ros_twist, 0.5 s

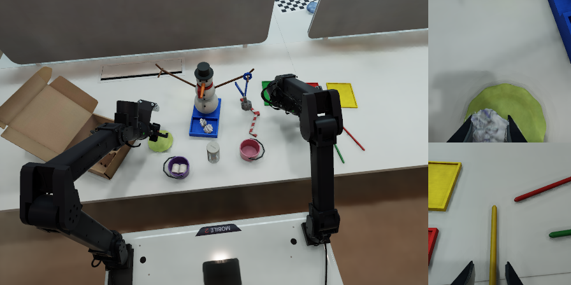R 413 -426 48, -9 -86 -50, -100 10 1, 26. L 404 186 79, 55 -26 -79, -42 -91 1, 26. Camera -101 5 824, 49 -3 -87, -11 -99 -2

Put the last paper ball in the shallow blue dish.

right_twist: {linear: {x: 0.000, y: 0.000, z: 0.000}, angular: {x: 0.00, y: 0.00, z: 0.00}}
right_gripper: {position: 0.026}
left_twist: {linear: {x: 0.000, y: -0.138, z: -0.022}, angular: {x: 0.00, y: -0.02, z: -0.53}}
left_gripper: {position: 0.018}
